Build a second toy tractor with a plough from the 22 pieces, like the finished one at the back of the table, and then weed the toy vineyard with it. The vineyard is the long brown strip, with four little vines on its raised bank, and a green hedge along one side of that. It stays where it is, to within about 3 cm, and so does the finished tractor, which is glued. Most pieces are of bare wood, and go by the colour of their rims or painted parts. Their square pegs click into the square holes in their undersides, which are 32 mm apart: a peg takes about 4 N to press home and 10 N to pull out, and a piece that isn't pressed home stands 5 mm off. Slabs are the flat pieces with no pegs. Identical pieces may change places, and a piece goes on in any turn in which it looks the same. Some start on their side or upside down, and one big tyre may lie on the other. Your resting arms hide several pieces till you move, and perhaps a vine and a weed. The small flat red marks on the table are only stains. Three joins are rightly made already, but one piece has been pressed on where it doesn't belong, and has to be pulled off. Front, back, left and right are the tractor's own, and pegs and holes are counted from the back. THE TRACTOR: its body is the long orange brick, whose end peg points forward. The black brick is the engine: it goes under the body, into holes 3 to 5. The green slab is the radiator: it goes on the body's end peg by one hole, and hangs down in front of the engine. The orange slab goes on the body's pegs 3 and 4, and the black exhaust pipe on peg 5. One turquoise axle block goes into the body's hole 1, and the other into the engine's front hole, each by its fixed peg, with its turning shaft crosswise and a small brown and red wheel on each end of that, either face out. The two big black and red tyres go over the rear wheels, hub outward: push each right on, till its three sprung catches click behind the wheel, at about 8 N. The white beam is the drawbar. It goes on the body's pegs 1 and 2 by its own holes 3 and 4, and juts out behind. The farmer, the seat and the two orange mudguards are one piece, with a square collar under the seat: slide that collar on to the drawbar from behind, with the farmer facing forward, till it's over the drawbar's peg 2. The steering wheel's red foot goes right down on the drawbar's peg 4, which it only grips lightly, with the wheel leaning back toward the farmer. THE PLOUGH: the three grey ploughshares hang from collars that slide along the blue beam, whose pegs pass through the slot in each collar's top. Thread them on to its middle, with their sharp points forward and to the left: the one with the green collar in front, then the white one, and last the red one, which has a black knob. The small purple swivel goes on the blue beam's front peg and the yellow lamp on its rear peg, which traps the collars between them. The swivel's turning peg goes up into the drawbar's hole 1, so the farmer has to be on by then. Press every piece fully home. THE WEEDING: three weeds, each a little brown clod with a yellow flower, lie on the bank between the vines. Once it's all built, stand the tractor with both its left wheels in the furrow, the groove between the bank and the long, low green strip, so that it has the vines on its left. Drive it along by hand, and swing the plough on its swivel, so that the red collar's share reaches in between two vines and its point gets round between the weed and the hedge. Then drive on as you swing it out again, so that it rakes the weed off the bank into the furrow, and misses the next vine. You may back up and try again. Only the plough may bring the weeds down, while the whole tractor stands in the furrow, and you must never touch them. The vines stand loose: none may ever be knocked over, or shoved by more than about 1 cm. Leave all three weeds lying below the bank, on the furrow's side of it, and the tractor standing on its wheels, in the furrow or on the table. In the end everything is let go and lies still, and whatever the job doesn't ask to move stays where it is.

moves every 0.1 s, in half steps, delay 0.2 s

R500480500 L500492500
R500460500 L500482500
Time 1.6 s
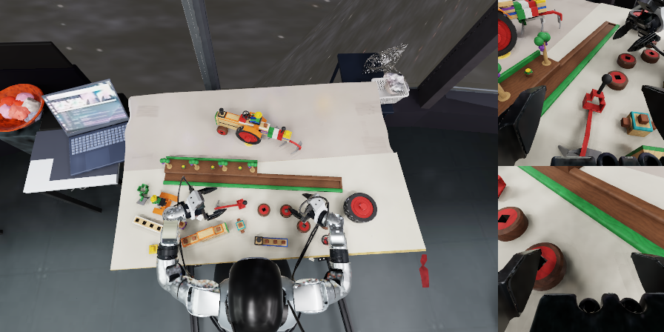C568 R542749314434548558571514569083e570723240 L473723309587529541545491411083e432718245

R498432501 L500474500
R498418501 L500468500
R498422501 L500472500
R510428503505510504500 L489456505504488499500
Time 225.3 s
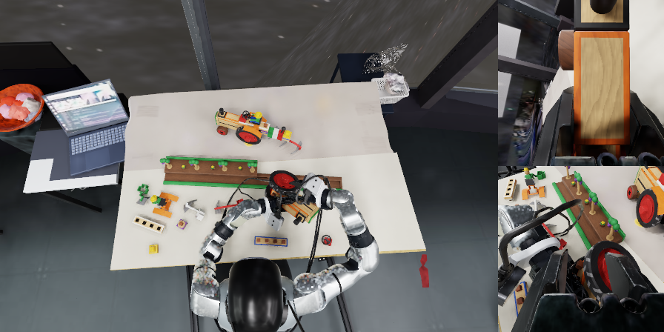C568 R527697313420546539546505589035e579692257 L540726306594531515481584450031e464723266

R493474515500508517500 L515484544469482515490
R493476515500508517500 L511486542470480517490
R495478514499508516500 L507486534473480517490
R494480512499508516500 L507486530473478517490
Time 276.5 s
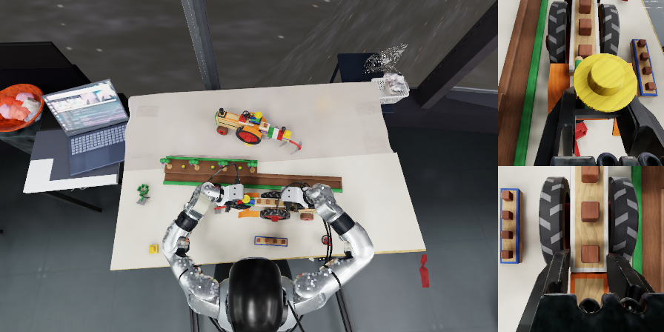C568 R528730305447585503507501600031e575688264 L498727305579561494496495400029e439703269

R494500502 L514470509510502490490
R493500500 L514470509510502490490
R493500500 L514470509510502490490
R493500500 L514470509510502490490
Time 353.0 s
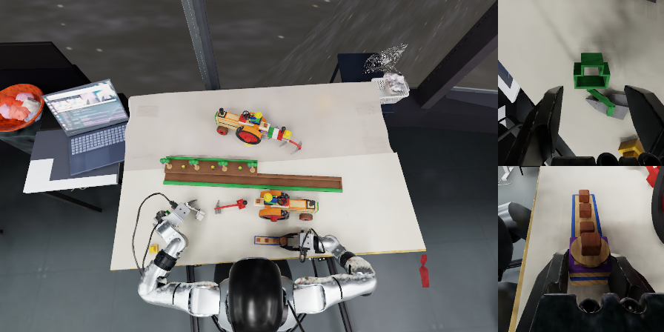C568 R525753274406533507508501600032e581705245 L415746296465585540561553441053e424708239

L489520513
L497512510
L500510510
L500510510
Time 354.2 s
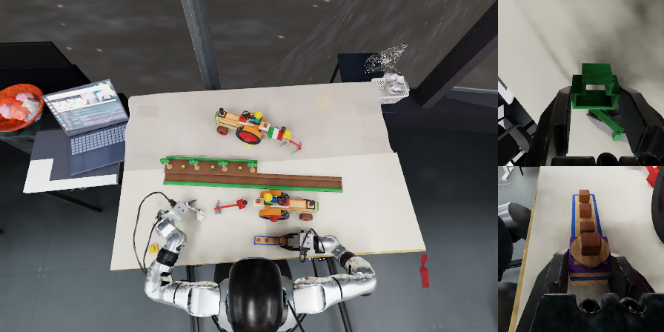C568 R525753274406533507508501600031e581705245 L411753299464585540561553441037e427712240

L506500501500502497487
L506500501
L504500502
hold
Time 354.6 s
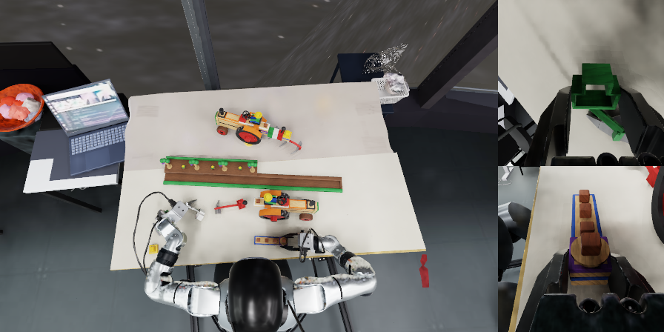C568 R525753274406533507508501600031e581705244 L411753300464584540561554441037e427712240

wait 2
R500480500 L500480500
R500460500 L500460500
R493456500499500506490 L526448506497510492490
R485464503498502511490 L549448514494518485490
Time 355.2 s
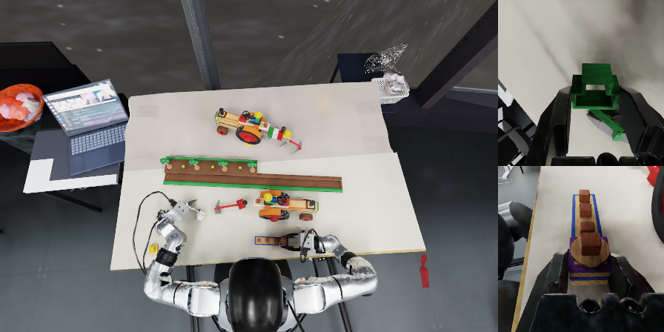C568 R526752274407535507508501600031e581704244 L412752300466585540561552440037e426711240

R489478505500504510490 L548466512494518485490
R491478504500504510490 L554474503490520483490
R489478505498506511490 L565474497485524479490
R490482503498504511490 L549474499489520485490
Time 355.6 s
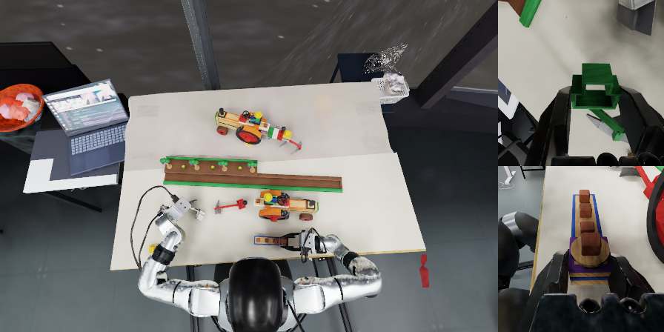C568 R525747274406532507508503600031e583700244 L419744301477589540559545433037e424706242

R490482503498504511490 L552482494485522483490
R488482501499506513490 L562482490483524480490
R486480501499506516490 L575476488481528474490e496464518
R484482502497506517490 L576480482480530472490e497464517
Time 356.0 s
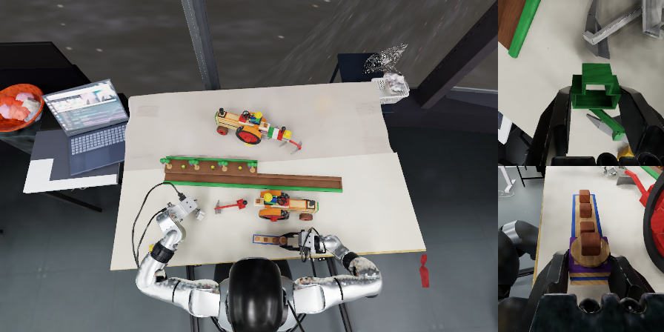C568 R524745274404528508510504599031e583700244 L429740301492594534554533422037e424702245

R482482503497508517490 L577486476479530471490
R482484503497508517490 L580490477478530469490
R484486502499508518490 L578486481480528470490
R484486502499508518490 L576486482482528469490
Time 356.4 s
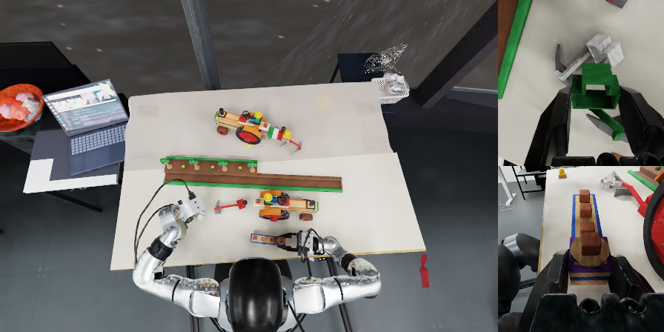C568 R522743274403521511513507599031e582701243 L443736298514596523542516411037e424697248

R486490505499508516490 L571486483485528469490e505488516
R489492505498510514490 L571484483486528468490e505486516
R488492504498510514490 L573484482485528466490
R488492504497510517490 L575488480487528465490
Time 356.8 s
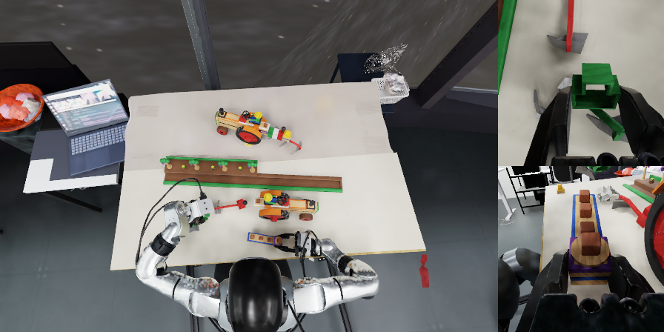C568 R519741274402512514515509598031e582704243 L457732295534593510526501403037e425698252

R486492505497508517490 L572484480489528464490
R489492505496510515490 L569482479491528464490
R491492504498508514490 L566480479493526463490e505502511
R491492504496508515490 L564482479493524463490e503498508
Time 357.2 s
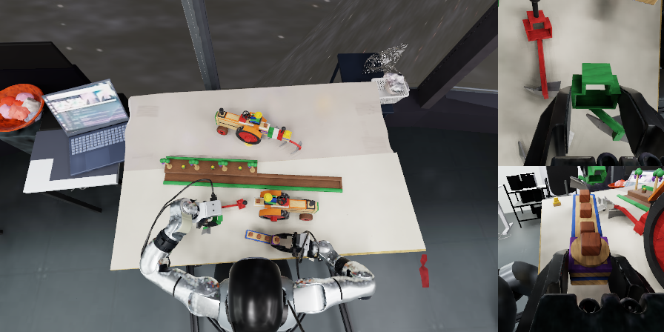C568 R517740274402504519519512597031e581707242 L470730291553585495507489401037e426699254

R494492505498506511490 L544488483494516475490
R495494504497506510490 L539492482494512475490
R494494502499504508490 L534492483495510476490
R492492503497504510490 L536490481495510476490e500500500
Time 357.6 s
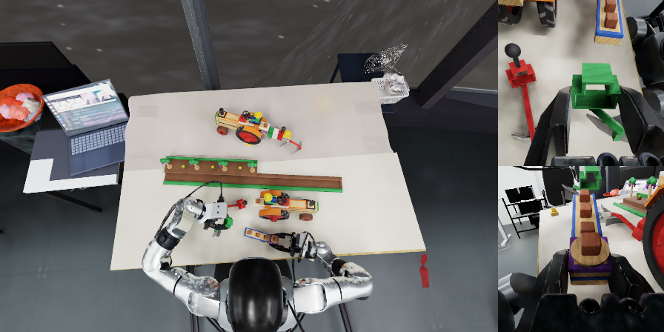C568 R515739275403498522522515597031e580710241 L479728287566573483492485401037e427700256

R495494504497504507490 L528490487497508482490e498490501
R497494502496504505490 L523496488496506488490
R497496500 L523502494497502492490
R496496498 L519502496
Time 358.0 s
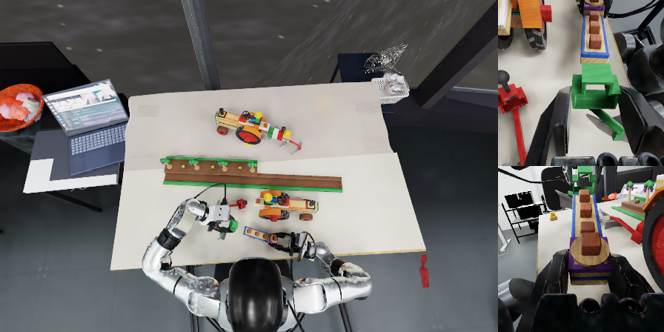C568 R514738276403495524523516596031e579710241 L484727284573565478484484403037e427700255

L519502496499502496490
R499496498 L519502496
R499496498 L519502496e501492504
L512502496e497486502
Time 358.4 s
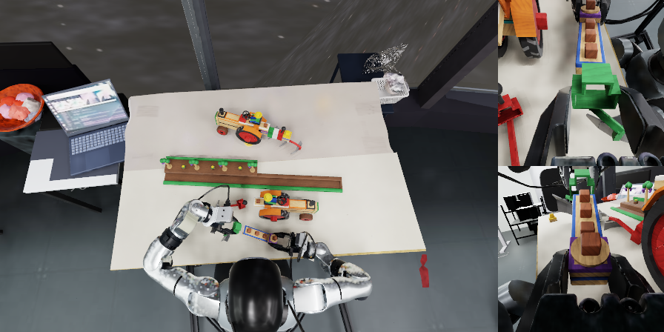C568 R514738276403495525523517596031e579711241 L487728283574563476483484403037e428701256

L508500497
L506498498
L504496502
L504496502
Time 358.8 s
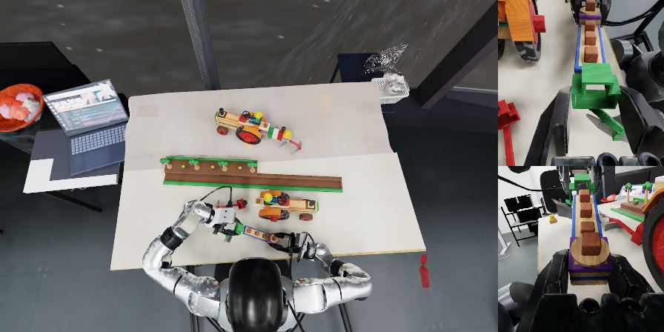C568 R514738276403494525523518596031e579711241 L489729282574563476482484403037e428700256

L504496502
L501498502
L501498502
hold
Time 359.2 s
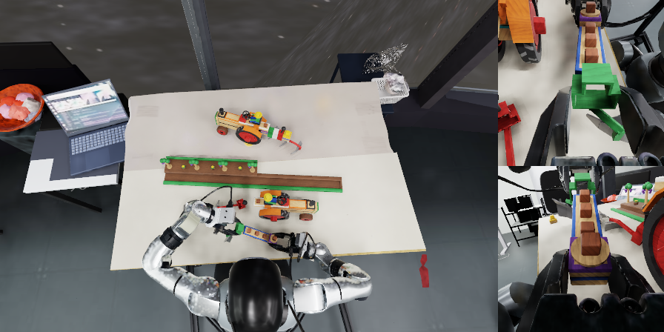C568 R514738276403494525523518596031e579711241 L489728282574563476482484403037e428700256

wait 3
L502506499500496493490
L505510496499492486490
L505508496501488484490
L503502500504486485490
L506498498505492489490
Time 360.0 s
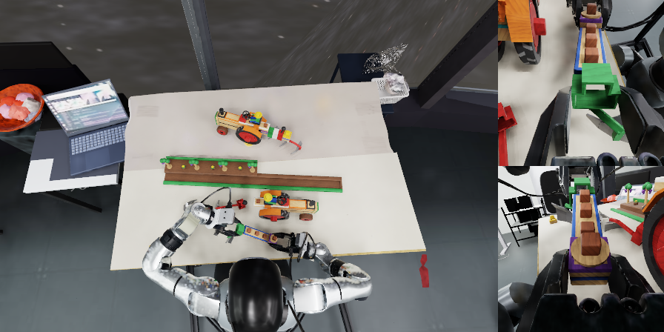C568 R514737276403494525524518596031e579711241 L490730282578559478485483403037e427701255

L510498497505496494490
L512500496
L510502493
L508502494
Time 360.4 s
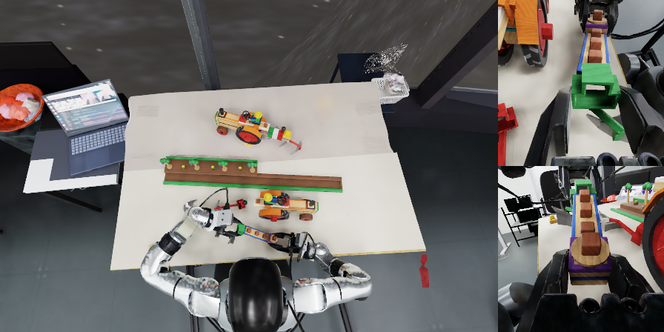C568 R514738276403494525524518596031e579711241 L491730282582555484490486401037e426702252

L509500496
L510496497
L510494500
R497500500 L510494500
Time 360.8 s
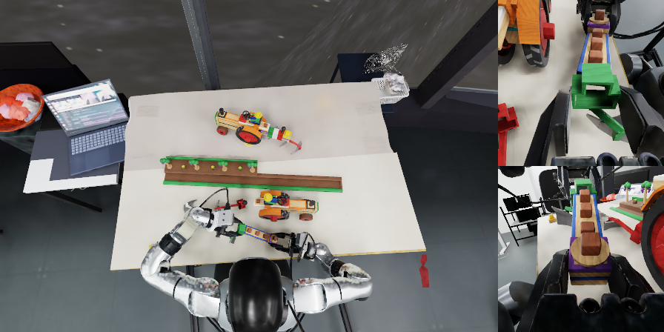C568 R515738276403495525524518595031e579710241 L491730283582555485491486401037e426702252

R496500498 L512494499
R496500498 L510496497498508501490
R495500496 L509496496496514505490
R495500496 L508500494497516507490
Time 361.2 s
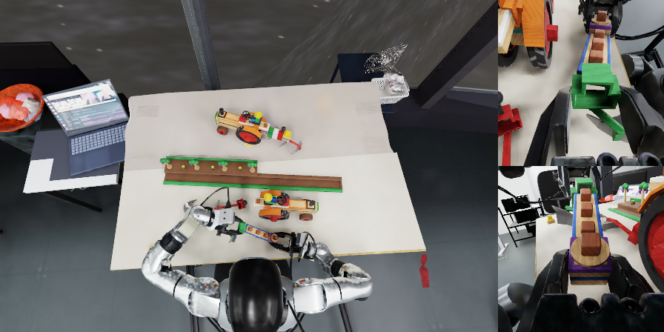C568 R515738276404494527525518595031e579710241 L492730284582556485491486401037e427702253

R495500496 L508502494497514507490
R499502498 L500506497498510511490
R497502500 L499506496498510511490
L498508494499506506490
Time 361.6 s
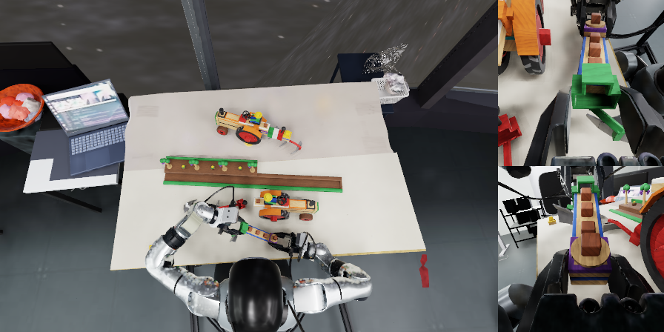C568 R514737276404493526524518595031e579711241 L493729283578558478484484403037e429702257

L497508492
L501506494
L504506495
L503504498
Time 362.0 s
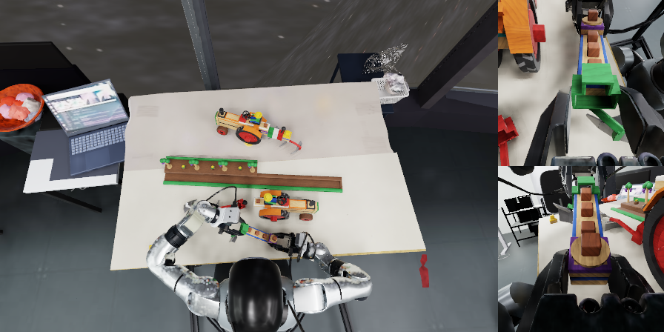C568 R514738276403494525523518596031e579711241 L493730282576560475481483403037e430702258

L502504496
L500504497
L500504497
L500504497
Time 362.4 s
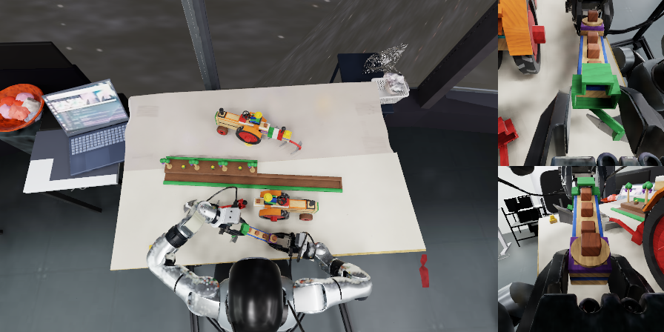C568 R514738276403494525523518596031e579711241 L494730282576560475481483403037e430702258

L500504497
L500502497
L499502496
hold
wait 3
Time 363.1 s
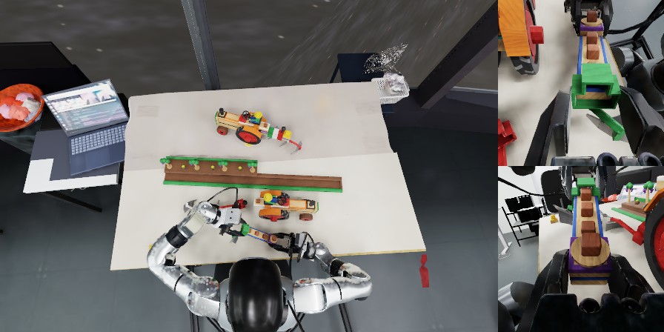C568 R514738276403494524523518596031e579711241 L494730282576560475481483403037e430702258

L512506496500502503490
L527512493
L536518489
L539518486
L526510491
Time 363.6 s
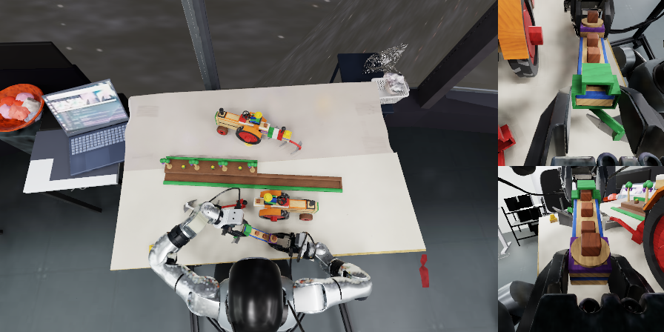C568 R514738276403495525523518596031e579711241 L497732281575561474481483403037e431703260

L523510494
L524510492500502503490
L526510491
L515506494
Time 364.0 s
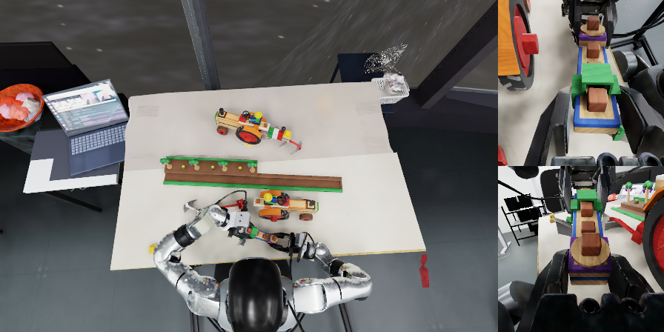C568 R514738276403495525523518596031e579711241 L502734280575561474481483403037e433705261

L514504495
L514506495
L516506495
L516506495501502502490
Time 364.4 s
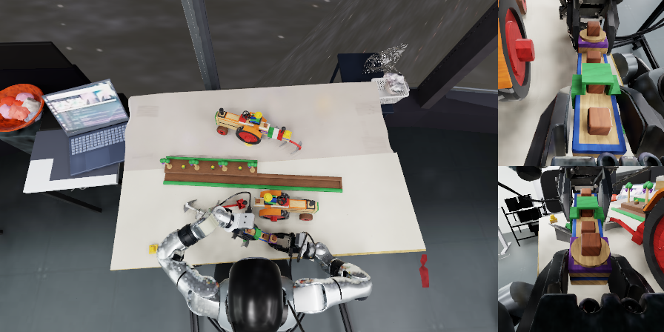C568 R514738276403494525523518596031e579711241 L505735278574562473480482404037e435707263

L516506495
L512504496
L506502498
hold
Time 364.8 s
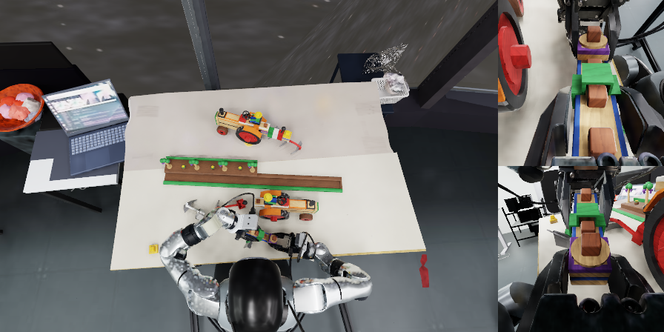C568 R514738276403494525523518596031e579711241 L507736278574562473480482404037e437708264

hold
hold
hold
hold
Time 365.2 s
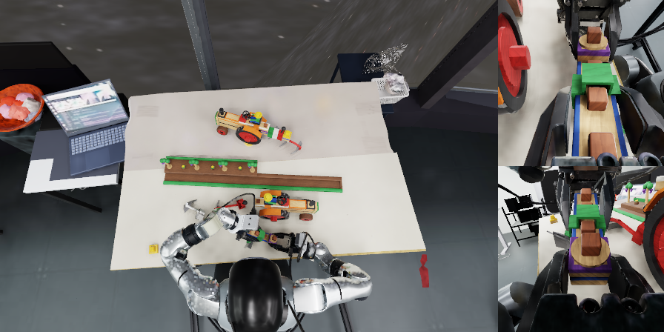C568 R514738276403494525523518596031e579711241 L508737277574562473480482404037e437708264

hold
R503500500 L501498502499500498519
L500498503499500498519
L500498503499500498514
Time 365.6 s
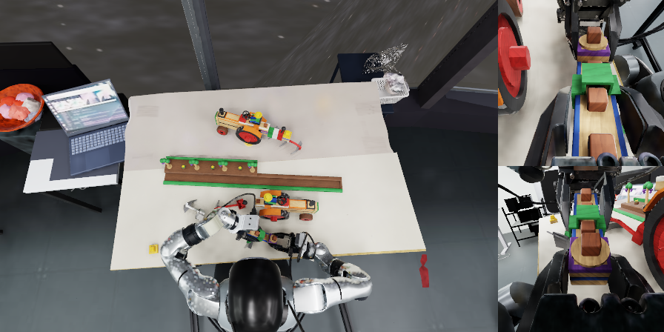C568 R514738276403494525523518596031e579711241 L508737277573562473480482404039e437708264

R500504497 L501498504
R500492497 L491482509
R500480497 L485464513
R505474496 L479450515
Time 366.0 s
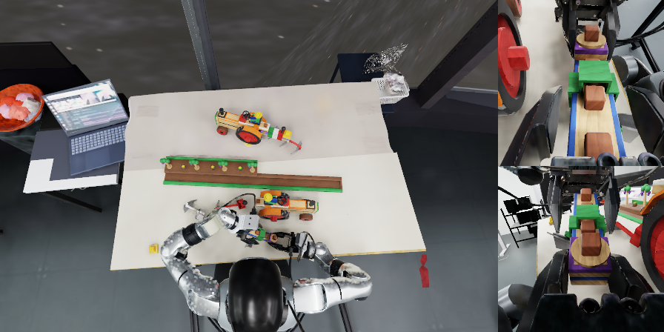C568 R514737276404493525524518595031e579710241 L508736278573562472479482404055e437707265

R510478497500496497490 L479448512500500497500
R526490496499494488490 L481458509500502497500
R539498496499492481490 L485466506501506494500
R547498500501488477490 L485466506503508493500
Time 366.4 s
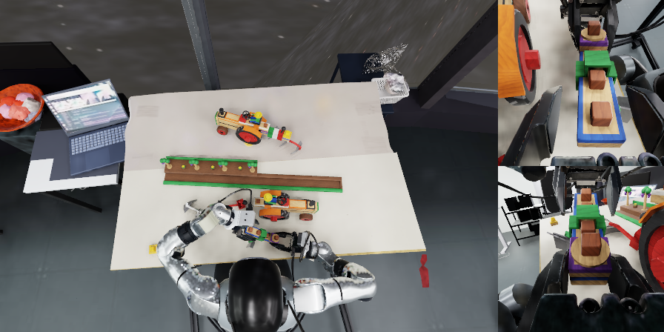C568 R516734276403496524523517596031e581706241 L504729280573562473479483404055e436703265

R550492504500486476490 L480462507507508493500
R545474512504480475490 L471454508515508489500
R540458518508474474490 L465450506518510487500
R518438524515470479490 L460454507523508488500
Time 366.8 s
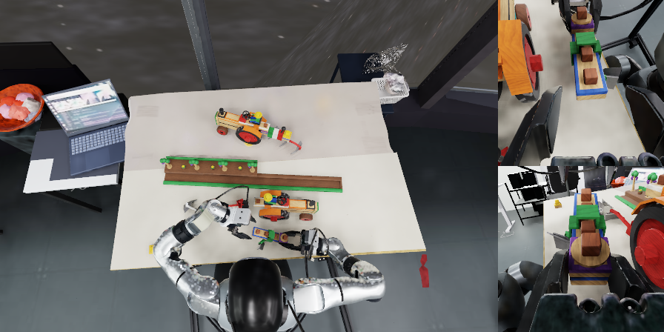C568 R524733276402510516517513598031e584697242 L501724281574561471474486404055e433700264

R502430526517470485490 L459462505525506490500
R496448518511478492490 L471476504520504493500
R489450518514480495490 L472482506522504496500
R481442521521480495490 L467488509527500500500
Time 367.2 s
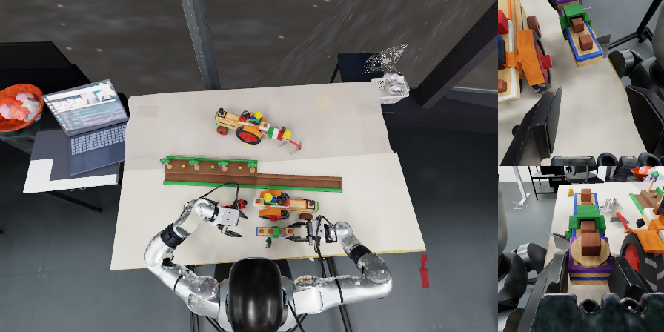C568 R527722279402521499500502600031e584687245 L494717282576560476470500405055e429697259

R482446520519484496490 L469492508523498501500e478474466
R479446518522484496490 L468496511528500504500e480470465
R472440520526482496490 L465502513529498506500
R476450518523486498490 L473504510522498504500
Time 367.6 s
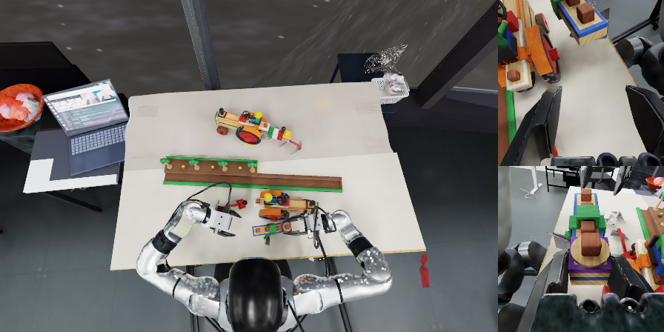C568 R524713282404524489487491599031e583685247 L488715283575564485469513406055e425694253

R474454519526490496490 L467506516529498509500
R469448525532490496490 L459508522535496514500
R463438534540494498490 L448516528540494521500
R466442542542500499490 L451518531541496522500
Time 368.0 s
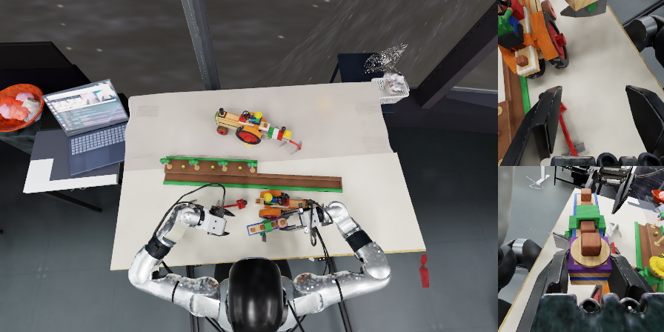C568 R518704284405528483477477594031e582684251 L482717285572569495470526408055e423690248

R473450552541508502490 L447522533540498525500
R475452558541512505490 L444524536540498528500
R486458572537522507490 L440530536538498529500
R493462579536528509490 L435534537537496530500
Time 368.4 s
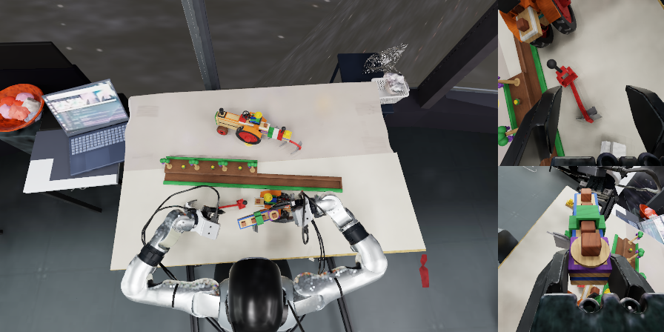C568 R512695289406531488474455586031e580684256 L473721289562578513466541415055e421685241

R507474589534536510490e493520515 L430540533533496533500
R517482591533538511490e495524511 L431542531529498533500
R517484567521528509490 L451528521519500523500
R526494563519528506490 L452534512512500521500
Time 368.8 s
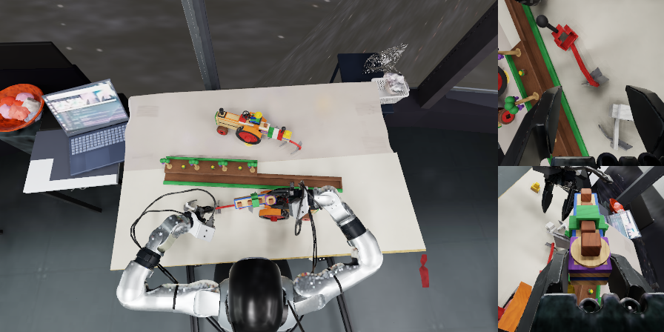C568 R510692302404528508489439579031e579686259 L463728294546583531459551424055e422681238

R533506563515530507490 L449540508508498521500
R536510563514530505490 L446542507508498521500
R534510550511526502490 L455536503506498518500
R531512539508520501490 L463532500503498515500
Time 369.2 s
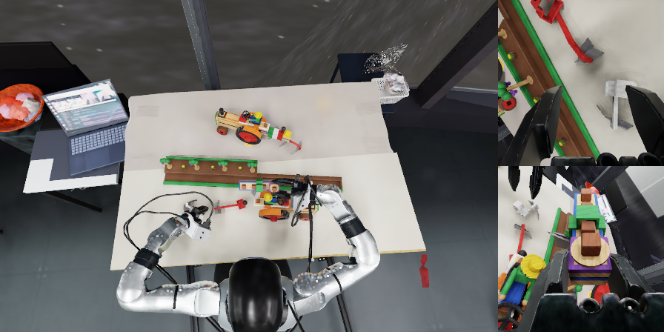C568 R514694312406524526503432574031e578689259 L455734297536585538452552429055e422681237

R530514530506518501490 L469528498502498513500
R524508527506516501490 L472524498500498510500
R521506522506512501490 L476520498499498508500
R520502520506510501490 L479516498500498507500
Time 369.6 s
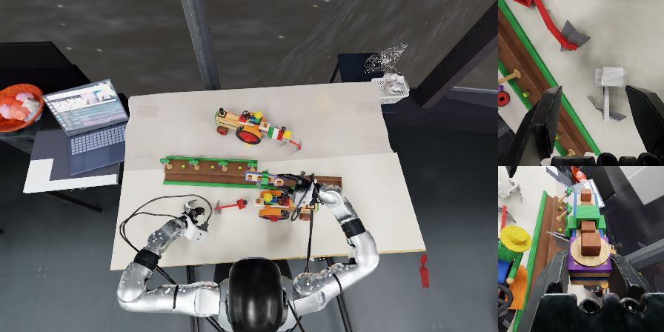C568 R518698318410523537511430571031e579691259 L450739297530587540447550431055e421681237

R519500519506510501490 L480514497500498507500
R517500517504510502490 L480514497499498506500
R515502517504510502490 L480514497497498507500
R516500518504510502490 L480514497497498507500
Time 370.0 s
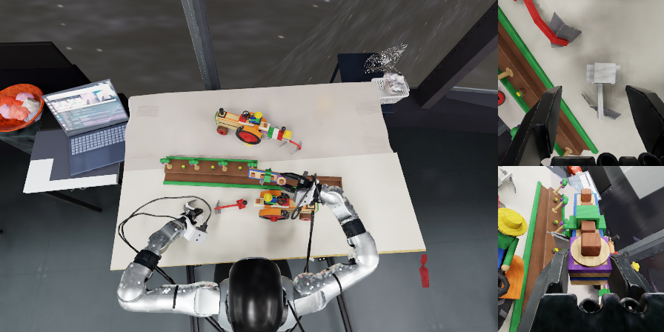C568 R521700320412523541514429569031e579691258 L448741297527587541445549432055e421682237

R512496513503506500490 L485510496
R508492511 L488506497
R506492508 L490506497
R505488506 L490504497
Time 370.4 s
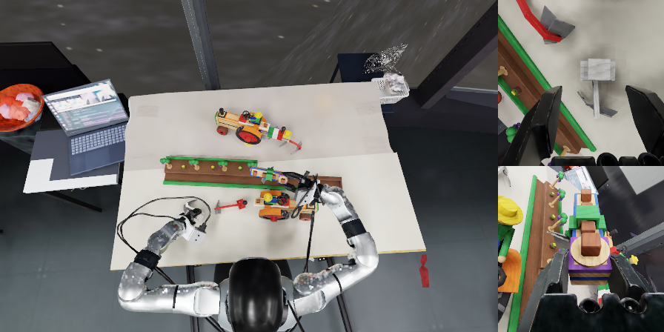C568 R522702322413523544516429569031e579692258 L447743297525588541444548432055e421683237

R505488506 L490504497
R506488508 L490504497
R506488508 L493502500
R504488505 L496502501
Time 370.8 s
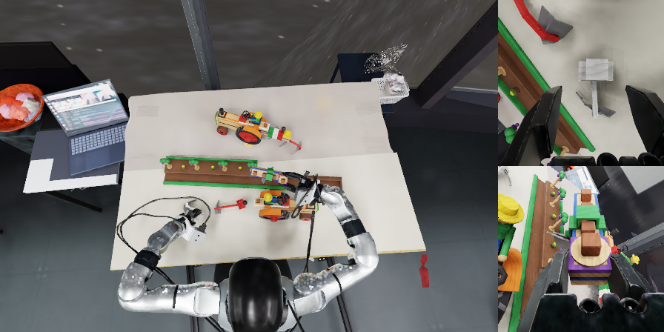C568 R522702322413523544516429569031e579692258 L446743296525588540444547432055e421683237

R501494502
R500496500
hold
Le495526489
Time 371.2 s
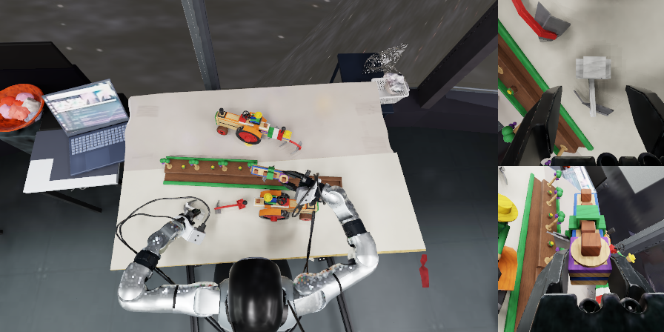C568 R523701322414522545517429568031e579692258 L446743296524588540444546431055e421684237

Le493554480
L500490507e495572476
L496480515510500503500e501574482
L494492502e507582483
L489502495e511576485
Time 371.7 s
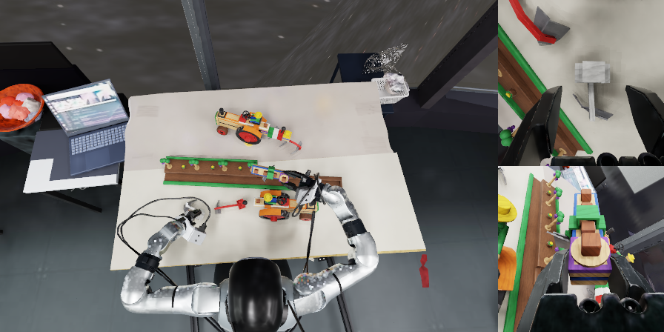C568 R523700323414522545517429568031e579692258 L447744296525588540444547431055e421691235

L487504492
L490506493
L495506494
L499504496
